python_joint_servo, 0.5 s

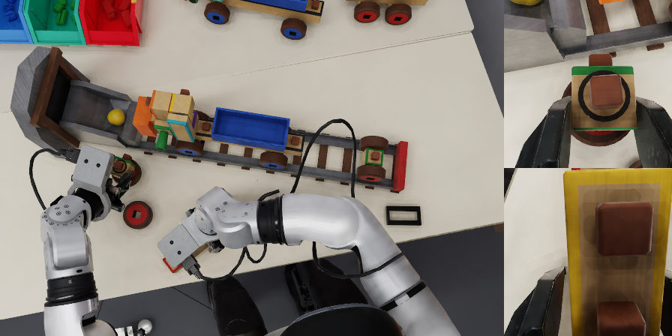R joints -98 3 86 29 35 45 53, 216 135 24, -12 23 -97, 88 48 0, 48. L joints -38 68 -16 16 -39 45 -43, 351 262 66, 60 -35 -72, -50 -87 1, 31. Camera 138 62 822, 23 -4 -97, -17 -98 0
right.servo_j([-1.711, 0.046, 1.493, 0.500, 0.613, 0.778, 0.926])
right.gripper.move(0.048)
left.servo_j([-0.661, 1.186, -0.278, 0.273, -0.687, 0.779, -0.756])
left.gripper.move(0.031)

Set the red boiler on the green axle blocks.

right.servo_j([-1.687, 0.077, 1.507, 0.535, 0.602, 0.760, 0.912])
right.gripper.move(0.047)
left.gripper.move(0.000)
